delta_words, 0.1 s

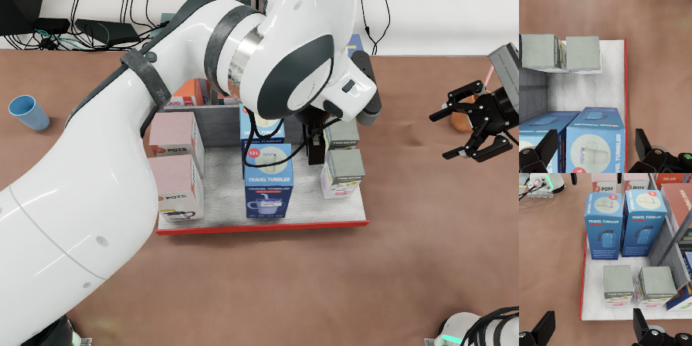R 365 545 350, -64 77 -3, -5 0 100, 85. L 109 542 335, 14 99 1, 5 1 -100, 85. Camera 926, 1 90 44, 100 -2 0

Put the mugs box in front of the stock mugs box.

done
